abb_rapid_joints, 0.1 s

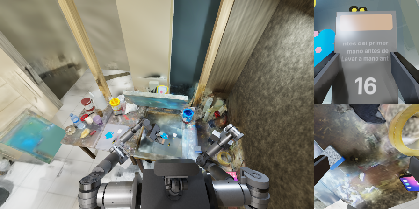R joints 137 -106 -55 -113 -55 134 -19, 376 -428 162, 0 -3 -100, -68 -73 2, 80. L joints -130 -93 139 -71 -57 86 64, 494 56 63, -21 -49 -85, -92 40 -1, 46. Camera -93 53 1243, 66 2 -75, -1 -100 -3
T_ROB_R: MoveAbsJ [136.9,-105.5,-54.5,-113.2,-55.0,133.6,-18.8], vmax, fine, tool0;
T_ROB_R: g_MoveTo 80.0;
T_ROB_L: MoveAbsJ [-130.2,-92.7,139.1,-71.2,-57.2,85.9,64.1], vmax, fine, tool0;
T_ROB_L: g_MoveTo 45.6;

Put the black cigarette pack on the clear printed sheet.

T_ROB_L: MoveAbsJ [-129.3,-92.7,139.3,-70.5,-56.5,84.8,64.7], vmax, fine, tool0;
T_ROB_L: g_MoveTo 42.7;
